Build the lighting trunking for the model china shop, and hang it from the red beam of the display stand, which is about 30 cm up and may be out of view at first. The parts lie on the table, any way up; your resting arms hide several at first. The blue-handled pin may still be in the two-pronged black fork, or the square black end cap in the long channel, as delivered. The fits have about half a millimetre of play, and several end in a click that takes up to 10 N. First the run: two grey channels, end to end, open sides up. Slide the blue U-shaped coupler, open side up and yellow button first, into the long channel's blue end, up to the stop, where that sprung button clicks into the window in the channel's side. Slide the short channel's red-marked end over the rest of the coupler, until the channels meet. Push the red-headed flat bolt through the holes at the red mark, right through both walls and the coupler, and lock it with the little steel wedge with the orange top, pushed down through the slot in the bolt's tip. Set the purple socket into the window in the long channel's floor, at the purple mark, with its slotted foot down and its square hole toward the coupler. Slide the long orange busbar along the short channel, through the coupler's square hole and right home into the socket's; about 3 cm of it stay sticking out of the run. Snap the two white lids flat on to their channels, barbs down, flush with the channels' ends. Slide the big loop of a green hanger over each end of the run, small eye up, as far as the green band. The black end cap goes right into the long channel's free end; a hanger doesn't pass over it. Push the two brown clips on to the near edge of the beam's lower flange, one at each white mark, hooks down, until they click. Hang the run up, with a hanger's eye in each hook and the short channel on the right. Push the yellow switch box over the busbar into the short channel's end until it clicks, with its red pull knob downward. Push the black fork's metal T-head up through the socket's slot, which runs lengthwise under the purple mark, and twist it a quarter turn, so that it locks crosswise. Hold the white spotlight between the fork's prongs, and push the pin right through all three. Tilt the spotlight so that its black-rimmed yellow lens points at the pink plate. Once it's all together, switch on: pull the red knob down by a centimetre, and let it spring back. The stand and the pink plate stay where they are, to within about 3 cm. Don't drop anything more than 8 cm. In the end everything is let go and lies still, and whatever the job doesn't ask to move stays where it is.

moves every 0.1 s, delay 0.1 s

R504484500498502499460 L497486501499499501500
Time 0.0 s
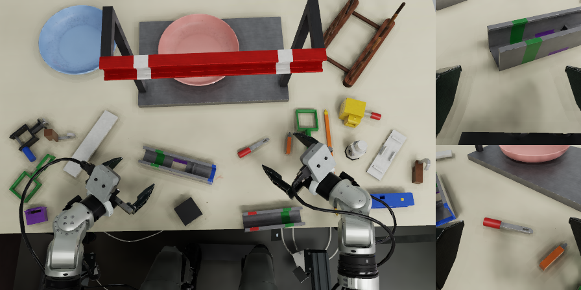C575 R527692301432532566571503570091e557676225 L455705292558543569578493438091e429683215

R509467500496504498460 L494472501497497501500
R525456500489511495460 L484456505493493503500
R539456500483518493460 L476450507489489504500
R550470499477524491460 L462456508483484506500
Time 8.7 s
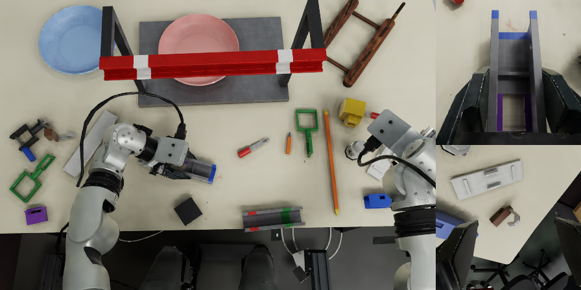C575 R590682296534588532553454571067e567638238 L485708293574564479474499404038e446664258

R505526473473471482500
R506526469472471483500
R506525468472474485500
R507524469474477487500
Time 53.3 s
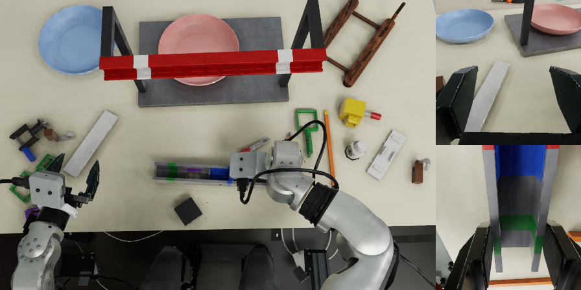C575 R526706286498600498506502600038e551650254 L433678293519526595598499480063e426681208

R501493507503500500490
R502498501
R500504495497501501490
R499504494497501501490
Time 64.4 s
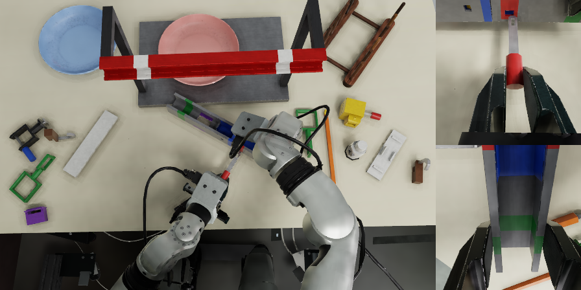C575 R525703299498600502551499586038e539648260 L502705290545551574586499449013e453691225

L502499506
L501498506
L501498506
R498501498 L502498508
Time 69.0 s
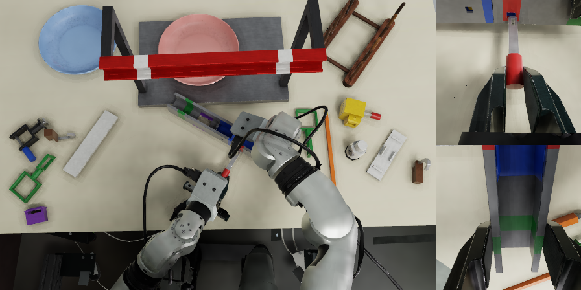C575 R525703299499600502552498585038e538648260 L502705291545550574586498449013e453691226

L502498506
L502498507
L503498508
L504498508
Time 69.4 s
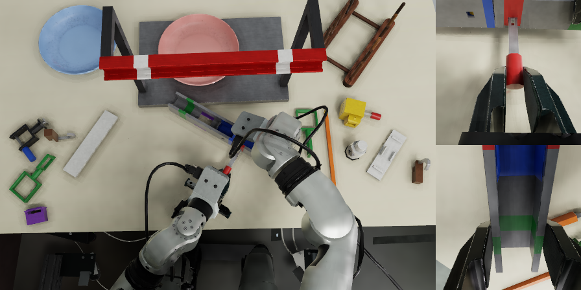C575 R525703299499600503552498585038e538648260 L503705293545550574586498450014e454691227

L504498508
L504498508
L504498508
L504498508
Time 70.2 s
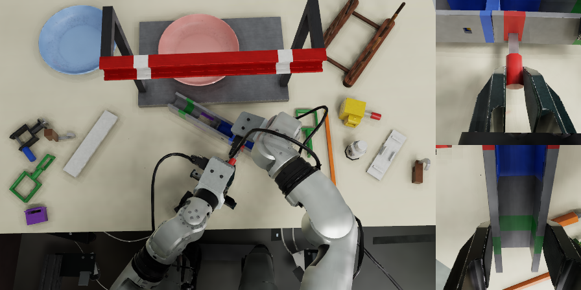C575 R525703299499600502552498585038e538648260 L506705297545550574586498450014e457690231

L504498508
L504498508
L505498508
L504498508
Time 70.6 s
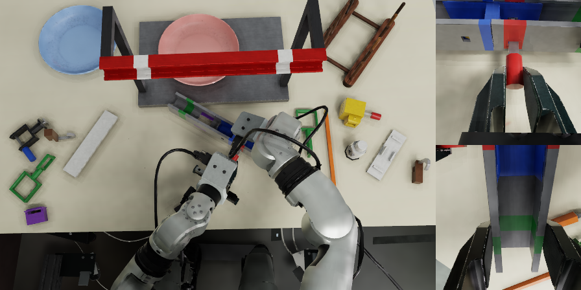C575 R525703299499600503552498585038e538648260 L507705299544550574586498450014e458689233

L503498506
R498500498 L501498504
R500500500500500500490 L500500500
hold
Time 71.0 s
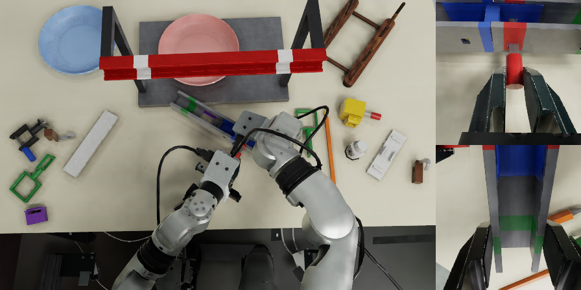C575 R526703300500600504553496585038e539648260 L508705300545550574586497449014e459688234

hold
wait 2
L502499503500501499490
L502499503
L501499503
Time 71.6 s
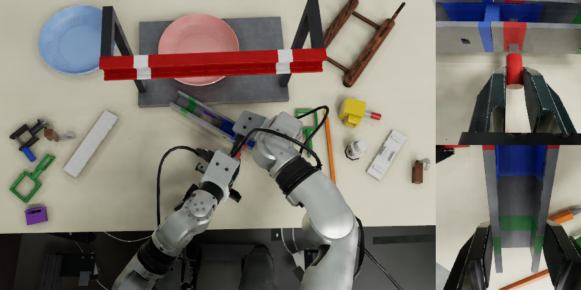C575 R527703300501600504553496585038e539648260 L508705300546549574586497449014e459689234

L500499502
L500499502
L500499502
L500499502
hold
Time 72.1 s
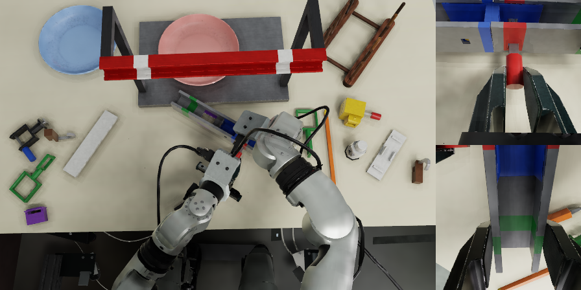C575 R527703300501600504553496585038e538648260 L508705300546549574586497449014e458688235

hold
Le489495510
Le478490519
Le472485524
R504500502 Le474481525
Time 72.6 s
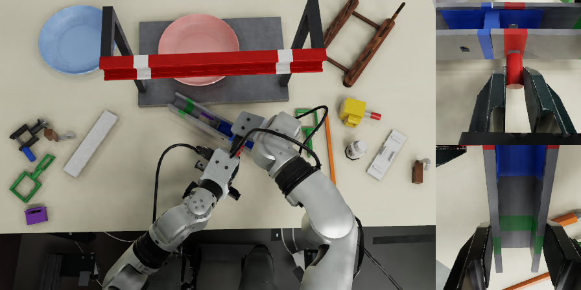C575 R525703299499600503552498585038e538648260 L508705301545549575586499449014e454686238

R503500502 L503499498
R503500502
R502500501
R502500502
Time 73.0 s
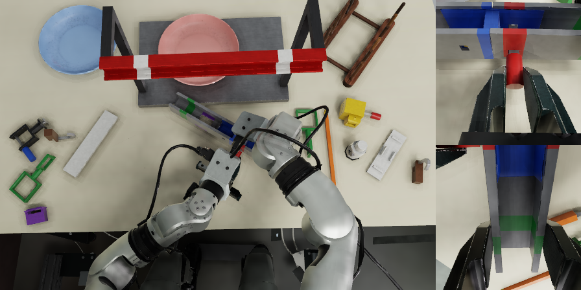C575 R526703299499600502553498585038e538648260 L508705301546549574586498449014e450684242

R502500502 L498499501
R502499502 L498499501
R502499502 L498499501
R502499502 L498499501
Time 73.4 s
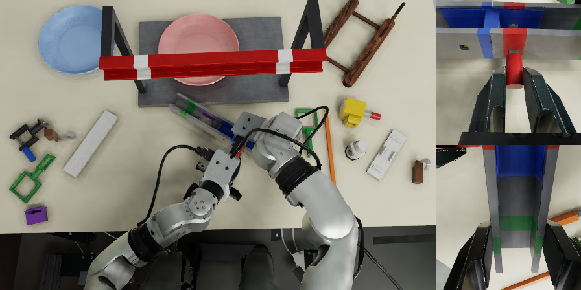C575 R526703299499600502553498585038e539648260 L508705301546549574586497449014e449683242

R501500502 L498499501
R501500502 L498499502
L498499502
L498500502
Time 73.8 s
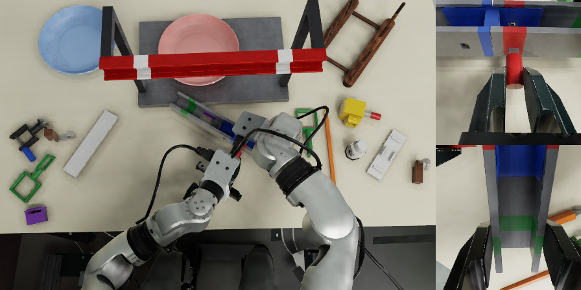C575 R526703299500600503553497585038e539648260 L508705301546549574586497449014e449683243

L498500502
L499499502
L499500501
hold
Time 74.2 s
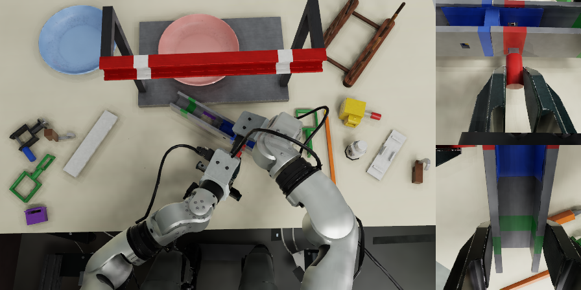C575 R526703299500600504553497585038e539648260 L508705301546549574586497449014e449683242

Le509508491
Le514512486
L497500501
L498499501
hold
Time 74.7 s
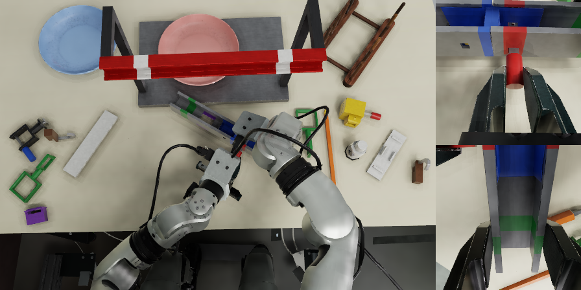C575 R526703300500600504553497585038e539648260 L508705301546549574586498448014e452685240

hold
hold
hold
hold
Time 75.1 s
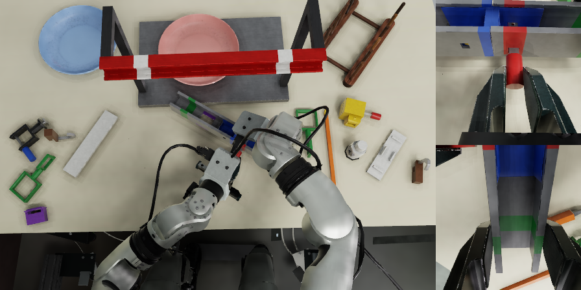C575 R526703300500600504553497585038e539648260 L508705301546549574586497449014e452685240

hold
hold
L500500500500500500514
L500500500500500500509
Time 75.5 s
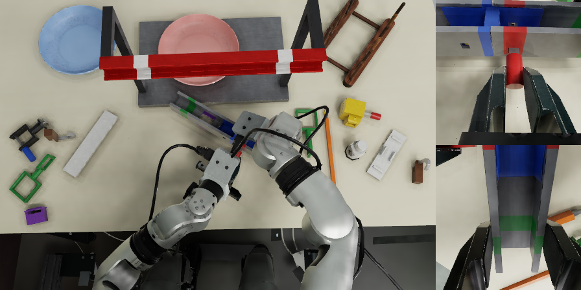C575 R526703300500600504553497585038e539648260 L508704301546549574586497449015e452685240

L500501500500500501506
L497504500
L497504500
L497504500
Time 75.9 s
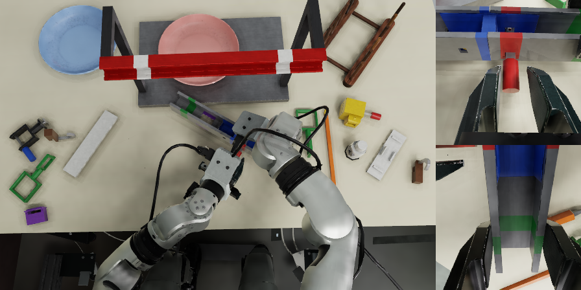C575 R526703299500600504553497585038e539648260 L509704301547548574585497448022e452685239

L498503499503499499500
L498501498507499496500
L498499497510500493500
L500497497512501493500
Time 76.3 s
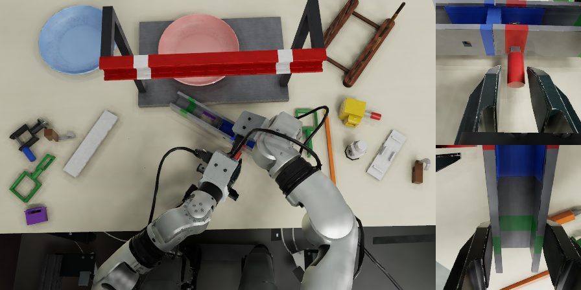C575 R526703299500600504553497585038e539648260 L507705301547543577586497449022e451686237

L501496498508501495500
L502497499504500497500
hold
hold
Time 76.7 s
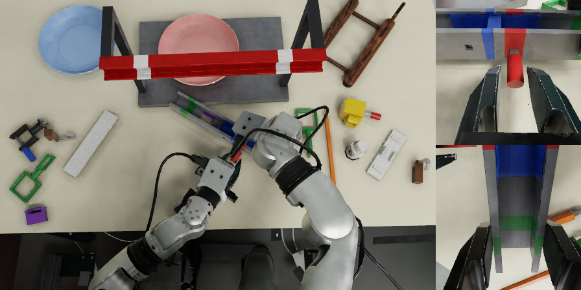C575 R526703299500600504553497585038e539648260 L508704301549535580586497449022e449687235

L500502498
L500502498
hold
hold
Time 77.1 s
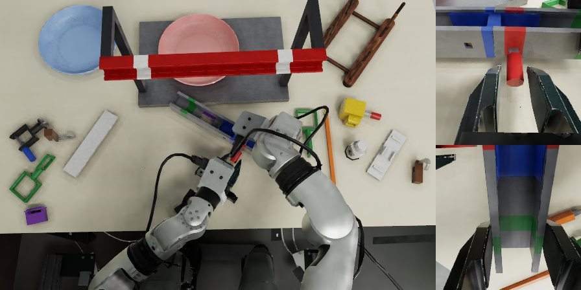C575 R526703299500600504553497585038e539648260 L508704300549536580586497449022e449687235

L500500500500500500478
L501500500500500500478
L501500500500500500487
L500500500500500500487
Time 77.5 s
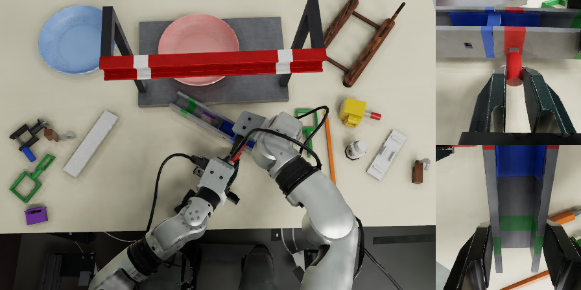C575 R526703299500600503553497585038e539648260 L508704300549536580586497449013e450687235

L500500500500500500487
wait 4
L501500503
L503500505499500500490
L504500506
L502500505
L501500503
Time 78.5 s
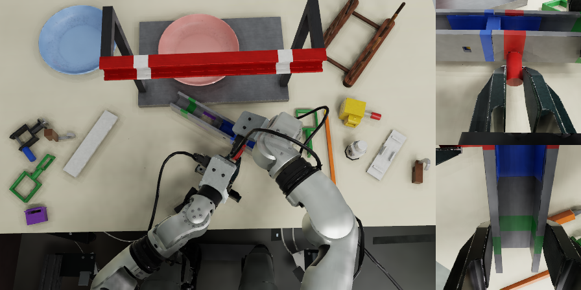C575 R526703299500600503553497585038e539648260 L509704302549536580586497449013e450687236

R497500499499499501490 L501498502
R495501497 L500497502500500499490
R495501497498499501490 L500497502
R493502496498498502490 L501495503
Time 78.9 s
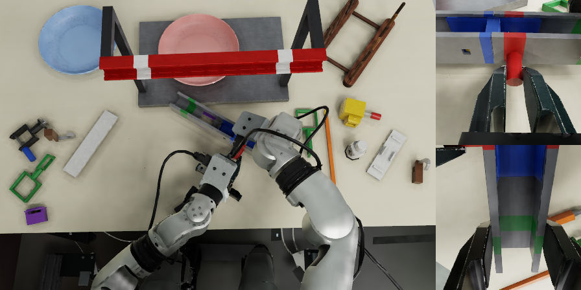C575 R526703299500600504552497585038e539648260 L509704302548536580586497449013e451687236

R491503494497498503490 L501494503501500498490
R490503494497498503490 L501493503
R488504493496497504490 L502492504
R488504493496497504490 L502492504
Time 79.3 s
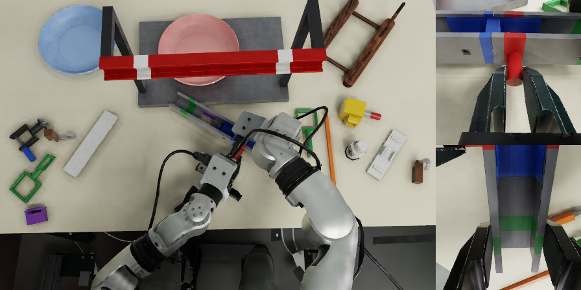C575 R526704299500600504552497585038e539649260 L509704302549537579586497449013e451687236

R488503493496498504490 L502492503
R500500500500500500490 L500500500500500500490
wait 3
L500499500500500500540
L500499500500500500540
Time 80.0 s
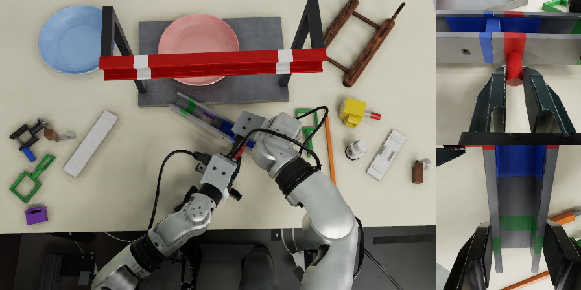C575 R526704299500600503552497585038e538649260 L509704302549537579586497449021e451687236

L500499500500500500540
L500499500500500500537
L500499500500500500523
L500500500500500500511
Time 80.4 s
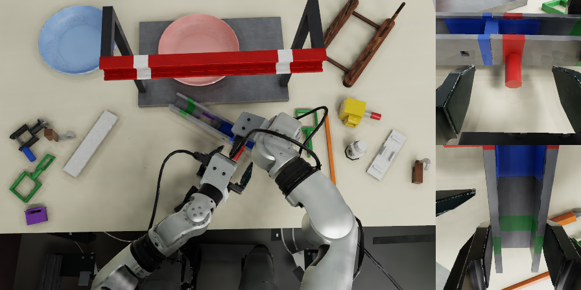C575 R526704299500600503552497585038e538649260 L509704302549536579586497449076e451687236

hold
hold
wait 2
L497497496
L494493491
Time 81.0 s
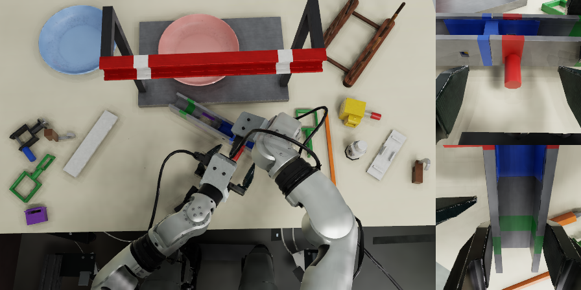C575 R526704299500600503552497585038e538649260 L509704302549536580586497449078e450687236

L492491487
L490492486
R496497497500496500490 L481492484499497499500
R492494495500493501490 L472491482500495499500
